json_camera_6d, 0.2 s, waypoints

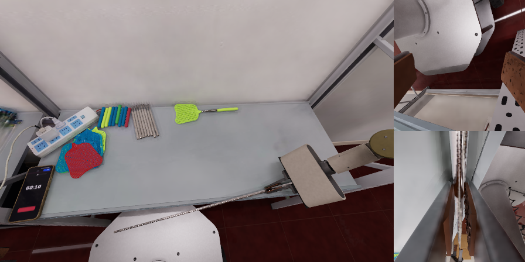R 241 190 524, -56 54 63, 25 83 -50, 8. L -538 357 446, 45 51 73, -85 -2 53, 75. Camera 551, 5 -52 -85
{"right": {"position": [0.241, 0.190, 0.524], "rotation": [0.792, 0.125, 0.598, 0.247, 0.830, -0.501], "gripper": 0.008}, "left": {"position": [-0.538, 0.357, 0.446], "rotation": [-0.283, 0.858, -0.428, -0.848, -0.016, 0.529], "gripper": 0.075}}

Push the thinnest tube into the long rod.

{"right": {"position": [0.241, 0.190, 0.524], "rotation": [0.791, 0.124, 0.599, 0.248, 0.830, -0.499], "gripper": 0.000}, "left": {"position": [-0.538, 0.357, 0.446], "rotation": [-0.282, 0.858, -0.428, -0.848, -0.015, 0.529], "gripper": 0.074}}
